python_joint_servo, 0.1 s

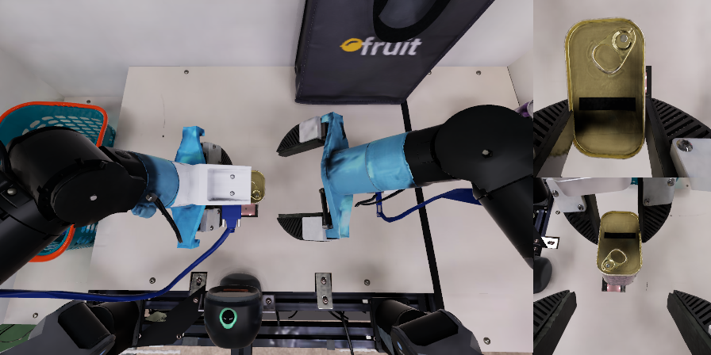R joints 18 79 -64 39 66 94, 239 -53 354, 8 63 -78, 99 0 10, 96. L joints -40 82 -68 -9 61 57, 239 52 324, 18 -33 -93, -98 3 -20, 55. Camera 141 -25 731, 28 1 -96, 1 -100 -1
right.servo_j([0.308, 1.378, -1.115, 0.683, 1.149, 1.647])
right.gripper.move(0.096)
left.servo_j([-0.703, 1.428, -1.195, -0.160, 1.070, 1.003])
left.gripper.move(0.055)

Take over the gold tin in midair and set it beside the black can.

right.servo_j([0.311, 1.382, -1.114, 0.685, 1.149, 1.653])
left.servo_j([-0.709, 1.430, -1.206, -0.160, 1.050, 1.007])
left.gripper.move(0.014)
